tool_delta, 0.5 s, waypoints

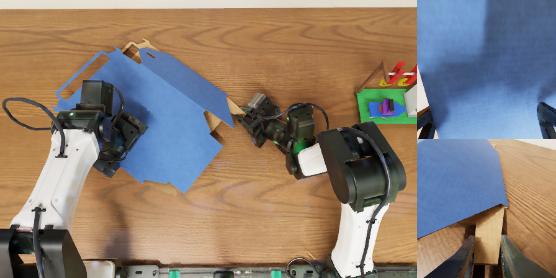R 88 865 363, -75 35 56, 61 1 80, 24. L -191 791 245, 12 98 16, 58 -20 79, 91. Camera 883, 0 95 32, 100 0 0

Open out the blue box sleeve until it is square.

R501504500498500499490 L499499501498499501490
